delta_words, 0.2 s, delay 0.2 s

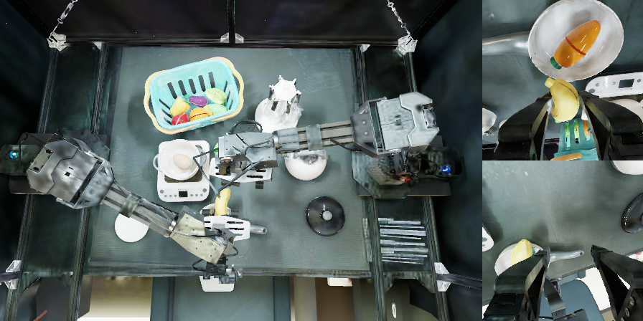R 28 777 122, 24 96 -14, 96 -26 -13, 50. L -45 827 53, -2 93 36, -100 -2 2, 31. Camera 908, 1 97 23, 100 -1 0

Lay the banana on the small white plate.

R right 66 up 1 near 7 tipaway 1 ccw 4 tipleft 3 open 1 L left 67 up 5 near 8 tipnear 1 ccw 6 tipright 1 close 31
